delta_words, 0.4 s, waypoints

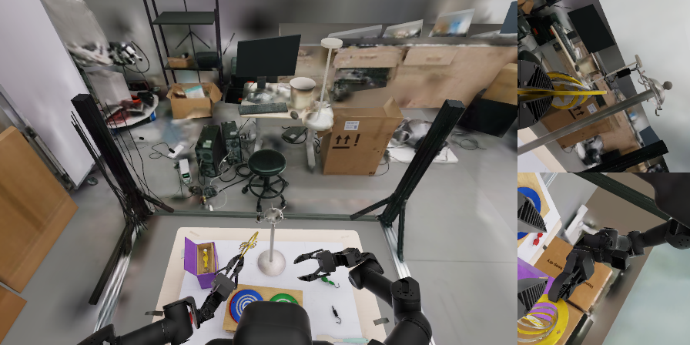R 145 991 457, -96 0 -28, -25 -50 83, 49. L -82 1001 512, 48 -2 87, 80 42 -43, 4. Camera 1256, 0 71 71, 100 1 0

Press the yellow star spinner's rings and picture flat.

R left 14 near 3 tipaway 0 open 1 L left 8 down 17 near 65 tipaway 1 cw 23 tipleft 3 close 4
